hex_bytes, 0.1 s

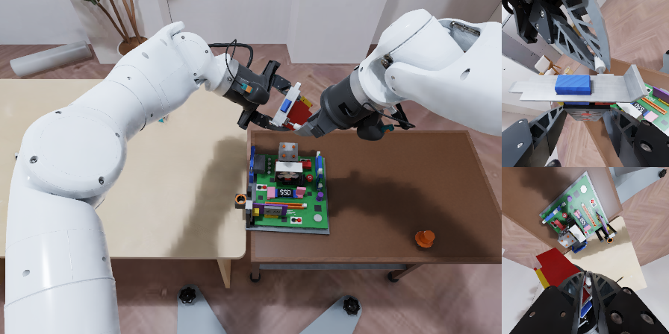R 103 518 401, -46 87 19, -59 -14 -79, 10. L 85 560 468, 82 57 -8, -48 59 -65, 53. Camera 814, 0 86 51, 100 0 0

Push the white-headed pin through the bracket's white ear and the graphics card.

7FA7FD7FA8037F77FEFFF80B80080D800800800DAC
